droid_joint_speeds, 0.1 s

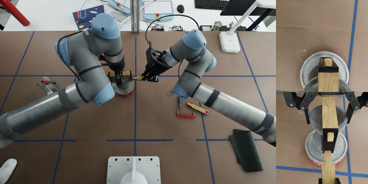R joints 42 -49 69 -37 133 -15, 534 -57 114, -5 57 -82, 100 8 -1, 25. L joints -39 -142 -82 -87 -117 203, 525 71 136, 0 -1 -100, 100 8 0, 81. Camera 227 -15 696, 35 -1 -94, -1 -100 1

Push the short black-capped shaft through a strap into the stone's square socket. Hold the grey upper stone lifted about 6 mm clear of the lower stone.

[0.00, 0.00, 0.00, 0.00, 0.00, 0.00, 1.00, 0.00, 0.00, 0.00, 0.00, 0.00, 0.00, 0.54]
